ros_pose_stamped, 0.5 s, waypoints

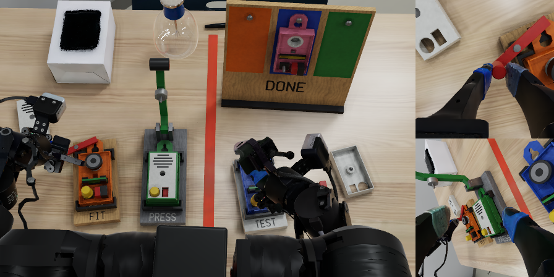R 266 -66 152, 65 47 -59, -39 -47 -80, 54. L 317 280 53, 39 -12 -91, -29 -96 0, 14. Camera -99 -8 1012, 42 1 -91, 2 -100 0
right_pose: {position: {x: 0.2655, y: -0.0665, z: 0.1519}, orientation: {x: -0.823, y: 0.345, z: -0.236, w: 0.384}}
right_gripper: {position: 0.0539}
left_pose: {position: {x: 0.3169, y: 0.2802, z: 0.0534}, orientation: {x: 0.967, y: -0.143, z: 0.208, w: 0.031}}
left_gripper: {position: 0.0138}

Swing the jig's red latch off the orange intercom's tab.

right_pose: {position: {x: 0.2659, y: -0.0662, z: 0.1517}, orientation: {x: -0.822, y: 0.348, z: -0.237, w: 0.384}}
right_gripper: {position: 0.0544}
left_pose: {position: {x: 0.3089, y: 0.2735, z: 0.0544}, orientation: {x: 0.977, y: 0.023, z: 0.213, w: -0.004}}
left_gripper: {position: 0.0000}
